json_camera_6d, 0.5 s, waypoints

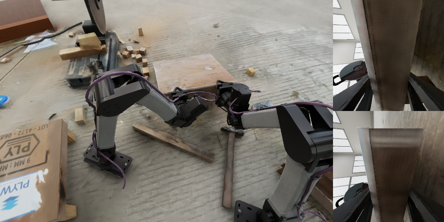R 250 -116 767, -14 -62 77, 9 77 64, 51. L 52 -81 755, -11 -65 75, 9 75 66, 51. Camera 701, 1 -57 -82
{"right": {"position": [0.250, -0.116, 0.767], "rotation": [0.986, -0.158, 0.045, 0.093, 0.765, 0.637], "gripper": 0.051}, "left": {"position": [0.052, -0.081, 0.755], "rotation": [0.990, -0.137, 0.023, 0.089, 0.750, 0.656], "gripper": 0.051}}

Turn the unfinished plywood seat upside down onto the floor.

{"right": {"position": [0.247, -0.175, 0.691], "rotation": [0.958, -0.275, -0.087, 0.245, 0.614, 0.750], "gripper": 0.006}, "left": {"position": [0.055, -0.119, 0.704], "rotation": [0.957, -0.281, -0.074, 0.238, 0.614, 0.752], "gripper": 0.011}}
